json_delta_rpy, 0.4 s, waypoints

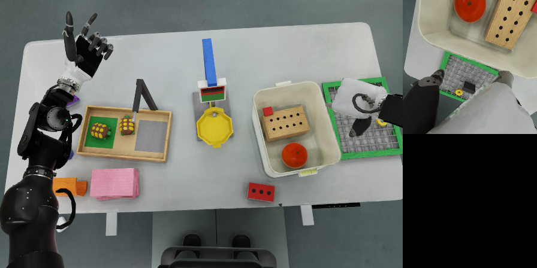R 435 -334 115, 4 -18 -98, 86 51 -5, 77, tips 50 75 228, 58 172 219, 11 109 168, -6 123 161, -22 138 155. L 639 285 235, 62 -51 60, 63 -14 -77, 94, tips -70 60 227, -75 178 213, -16 105 170, 1 120 164, 17 134 159. Camera 160 -10 869, 29 5 -96, 1 -100 -5

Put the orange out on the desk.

{"right": {"position": {"x": -24.4, "y": 59.2, "z": -13.8}, "rotation": {"roll": -2.4, "pitch": 4.2, "yaw": 11.8}, "grip": 0.84, "index": {"index_x": -0.9, "index_y": -0.8, "index_z": 0.6}}}
